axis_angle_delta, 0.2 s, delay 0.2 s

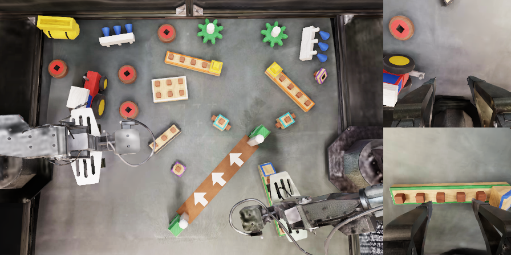R -91 -223 48, 1 -1 -100, 97 26 0, 53. L 34 212 142, 0 0 -100, -99 -13 0, 45. Camera -6 -8 861, 12 1 -99, 0 -100 -1

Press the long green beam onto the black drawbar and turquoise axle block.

right position: -0.3 -0.2 -1.3; rotation: -0.04 0.87 -0.48 1.1; gripper: 5.4
left position: 0.0 0.0 0.0; rotation: -0.95 0.04 -0.30 0.1; gripper: 4.6
